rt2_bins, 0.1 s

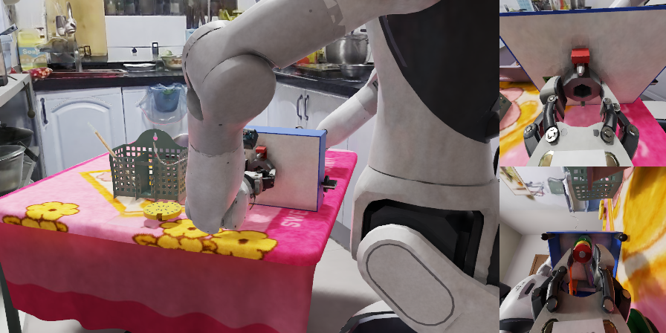R 457 -103 86, 23 97 7, -2 7 -100, 34. L 371 15 89, 20 -98 0, -98 -20 0, 62. Camera -159 890 395, 52 -81 -28, -84 -54 0

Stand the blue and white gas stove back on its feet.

0 128 129 128 128 128 128 255 128 128 128 128 128 128 214
